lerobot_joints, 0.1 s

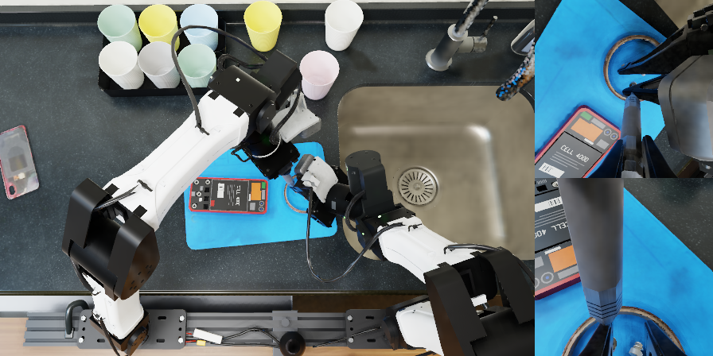R joints 18 86 22 17 -33 -31, 266 -66 39, 37 69 -62, 88 -47 0, 21. L joints -36 114 98 -71 20 16, 281 -29 129, -17 -30 -94, -77 -56 32, 14. Camera 55 -14 887, 26 1 -96, 0 -100 -1
{"right_j1.pos": 18.2, "right_j2.pos": 85.7, "right_j3.pos": 22.0, "right_j4.pos": 17.3, "right_j5.pos": -32.7, "right_j6.pos": -30.5, "right_grip.pos": 22, "left_j1.pos": -36.4, "left_j2.pos": 114.0, "left_j3.pos": 98.3, "left_j4.pos": -71.4, "left_j5.pos": 19.6, "left_j6.pos": 15.7, "left_grip.pos": 14}

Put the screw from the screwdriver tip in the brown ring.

{"right_j1.pos": 18.7, "right_j2.pos": 87.1, "right_j3.pos": 21.9, "right_j4.pos": 17.7, "right_j5.pos": -32.9, "right_j6.pos": -30.8, "right_grip.pos": 21, "left_j1.pos": -36.5, "left_j2.pos": 114.0, "left_j3.pos": 98.3, "left_j4.pos": -71.7, "left_j5.pos": 19.4, "left_j6.pos": 17.8, "left_grip.pos": 0}
